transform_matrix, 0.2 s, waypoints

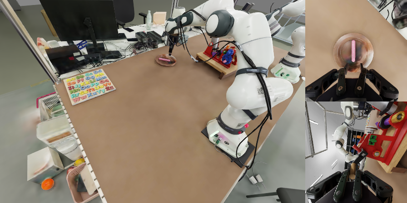R 263 -187 237, -14 99 -3, 18 -1 -98, 20. L 725 248 92, 8 -6 -100, 61 -78 10, 46. Camera 4 1086 669, 47 -45 -76, -62 -78 7
right matrix: 0.974 0.180 -0.140 0.263 0.143 -0.006 0.990 -0.187 0.177 -0.984 -0.032 0.237; gripper: 0.020
left matrix: 0.787 0.613 0.078 0.725 0.617 -0.785 -0.061 0.248 0.024 0.096 -0.995 0.092; gripper: 0.046

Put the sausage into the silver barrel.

right matrix: 0.974 0.177 -0.139 0.263 0.143 -0.007 0.990 -0.187 0.174 -0.984 -0.033 0.237; gripper: 0.000
left matrix: 0.793 0.610 -0.006 0.720 0.610 -0.793 -0.018 0.252 -0.015 0.010 -1.000 0.051
